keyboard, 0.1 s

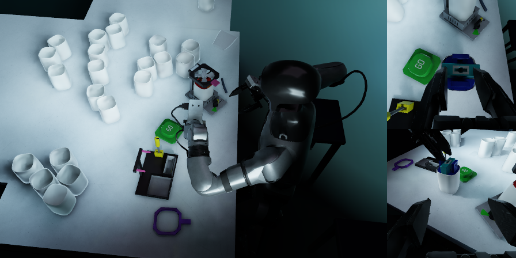R 165 953 766, -87 38 -32, -34 1 94, 79. L 12 961 684, 4 71 70, 100 0 -7, 36. Camera 1090, 0 83 56, 100 0 0

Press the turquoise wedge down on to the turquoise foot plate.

L> d1 f4 s1
